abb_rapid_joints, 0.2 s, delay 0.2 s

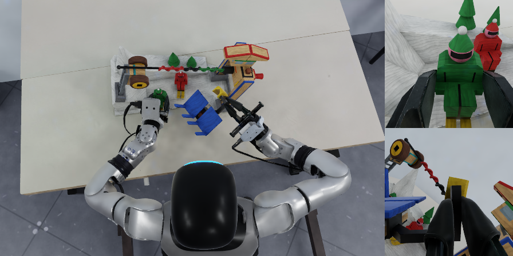R joints -48 -73 70 -11 18 -41 -34, 300 -71 198, 62 71 32, 48 -67 57, 8. L joints -37 57 -44 -8 -63 5 30, 378 121 69, 94 -20 -28, -20 -98 2, 42. Camera -32 36 1013, 31 -1 -95, -4 -100 0
T_ROB_R: MoveAbsJ [-47.8,-72.7,69.7,-11.1,18.1,-41.1,-34.2], vmax, fine, tool0;
T_ROB_R: g_MoveTo 7.8;
T_ROB_L: MoveAbsJ [-36.9,56.5,-44.3,-8.0,-62.8,5.0,30.3], vmax, fine, tool0;
T_ROB_L: g_MoveTo 41.7;

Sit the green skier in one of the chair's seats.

T_ROB_R: g_MoveTo 0.0;
T_ROB_L: MoveAbsJ [-28.8,62.6,-26.2,-19.2,-64.5,22.3,13.0], vmax, fine, tool0;
T_ROB_L: g_MoveTo 28.0;
